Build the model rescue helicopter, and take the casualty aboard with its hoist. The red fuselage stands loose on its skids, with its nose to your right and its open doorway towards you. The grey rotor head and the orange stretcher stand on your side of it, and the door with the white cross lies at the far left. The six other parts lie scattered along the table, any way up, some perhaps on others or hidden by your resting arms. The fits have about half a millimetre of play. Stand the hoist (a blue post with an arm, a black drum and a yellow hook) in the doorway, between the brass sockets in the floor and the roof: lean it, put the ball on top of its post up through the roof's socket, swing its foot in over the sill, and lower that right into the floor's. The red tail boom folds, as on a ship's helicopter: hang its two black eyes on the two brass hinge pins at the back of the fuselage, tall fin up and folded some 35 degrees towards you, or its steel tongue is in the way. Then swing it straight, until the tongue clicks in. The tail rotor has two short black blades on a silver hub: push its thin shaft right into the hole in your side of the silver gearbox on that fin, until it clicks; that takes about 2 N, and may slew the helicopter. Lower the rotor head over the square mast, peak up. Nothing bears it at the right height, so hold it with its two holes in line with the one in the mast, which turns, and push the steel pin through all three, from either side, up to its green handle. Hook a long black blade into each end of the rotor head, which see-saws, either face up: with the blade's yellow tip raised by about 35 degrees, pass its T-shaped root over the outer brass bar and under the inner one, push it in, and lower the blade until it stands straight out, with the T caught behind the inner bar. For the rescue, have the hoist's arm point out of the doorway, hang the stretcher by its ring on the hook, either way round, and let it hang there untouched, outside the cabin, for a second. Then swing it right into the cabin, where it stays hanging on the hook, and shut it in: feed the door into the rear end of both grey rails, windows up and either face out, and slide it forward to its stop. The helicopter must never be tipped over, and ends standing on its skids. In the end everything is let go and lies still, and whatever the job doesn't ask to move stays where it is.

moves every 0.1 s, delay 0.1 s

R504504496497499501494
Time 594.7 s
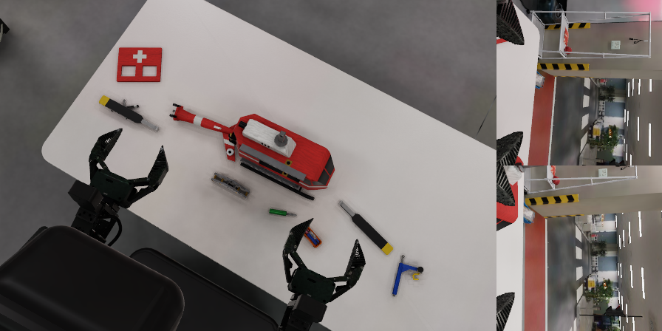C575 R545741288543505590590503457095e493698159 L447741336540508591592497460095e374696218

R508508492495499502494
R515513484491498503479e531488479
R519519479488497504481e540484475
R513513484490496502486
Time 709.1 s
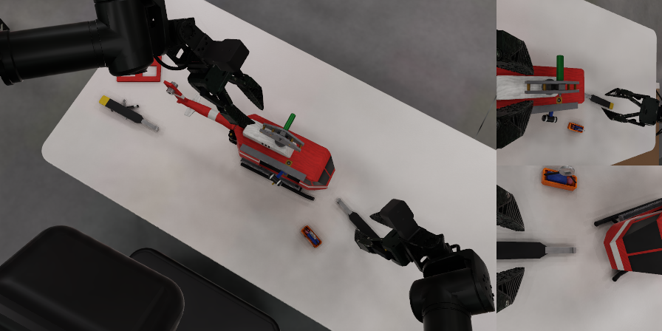C575 R568789291465585540575500566045e561680205 L505738339559574468452501412033e392664325

R495509505
R497506504
R498505503
R499505504
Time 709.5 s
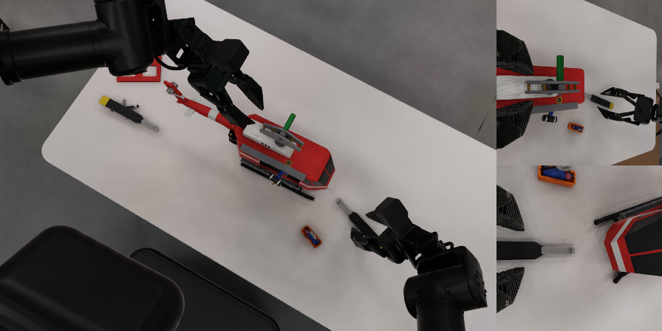C575 R567792293465585540575500566045e559682208 L505738339559574468452501412033e392664325

R498506504
R498504503
R498503502
R499503503
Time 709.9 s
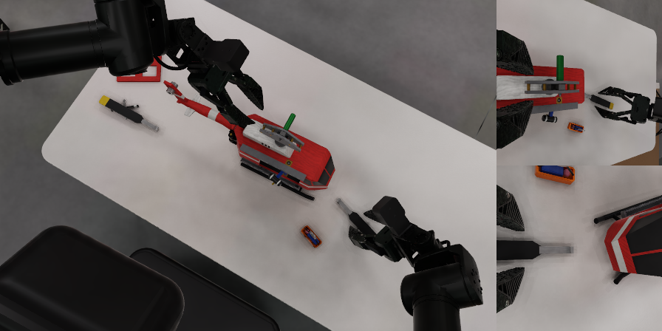C575 R566794294465585540575500566045e558683209 L505738339559574468452501412033e392664325

R499502502
hold
hold
hold
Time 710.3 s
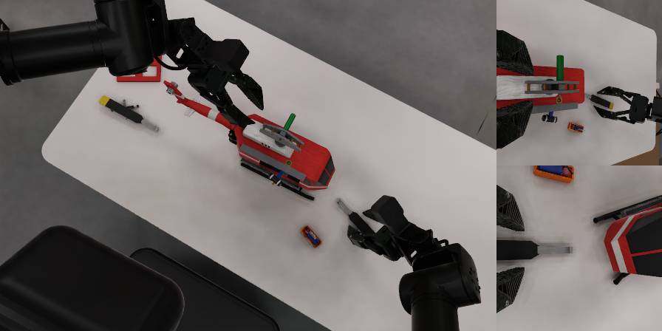C575 R566794294465585540575500566045e558683210 L505738339559574468452501412033e392664325

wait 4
R501501500500500500460
R501501500500500500460
R500500500500500500463
R499500500500500500477
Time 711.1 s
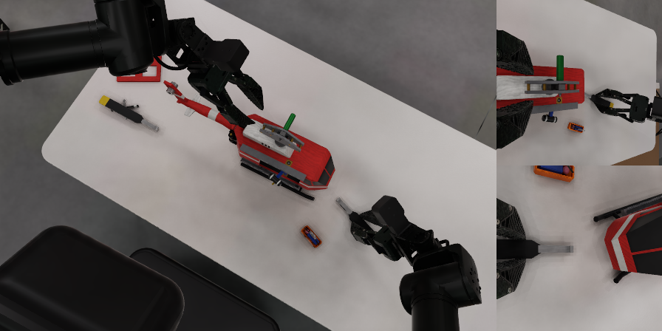C575 R566794294465585540575500566023e558683210 L505738339559574468452501412033e392664325

R500500500500500500477
R501501499500500500477
hold
hold
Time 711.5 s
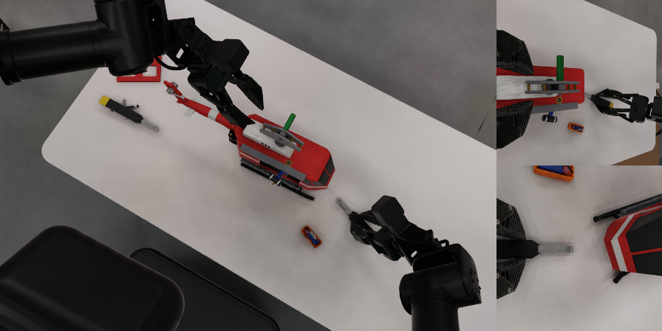C575 R566794294465585540575500566023e558683210 L505738339559574468452501412033e392664325

R499499500
R499497500
R500491500
R502485499
